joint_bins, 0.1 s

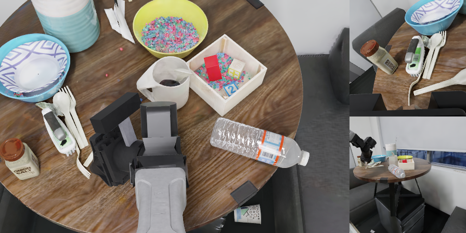R joints -1 113 70 -8 -50 -21, 435 111 59, 42 76 -50, 71 -62 -34, 19. Camera 147 -11 761, 48 -4 -87, -7 -100 0

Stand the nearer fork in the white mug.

128 128 128 129 128 128 66
